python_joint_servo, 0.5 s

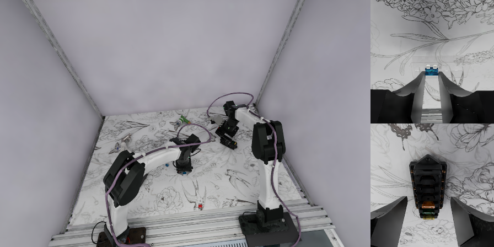R joints 5 128 105 -58 -7 -44, 439 -273 41, 12 14 -98, 76 -65 0, 65. L joints -48 116 85 -51 -8 -47, 255 15 44, 19 -3 -98, -1 -100 2, 18. Camera -93 21 824, 66 -4 -75, -9 -100 -3
right.servo_j([0.080, 2.241, 1.825, -1.020, -0.120, -0.773])
right.gripper.move(0.065)
left.servo_j([-0.842, 2.017, 1.479, -0.888, -0.134, -0.829])
left.gripper.move(0.018)

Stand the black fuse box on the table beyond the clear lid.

right.servo_j([0.079, 2.275, 1.809, -0.997, -0.118, -0.781])
right.gripper.move(0.024)
left.servo_j([-0.842, 2.055, 1.440, -0.865, -0.134, -0.840])
left.gripper.move(0.033)
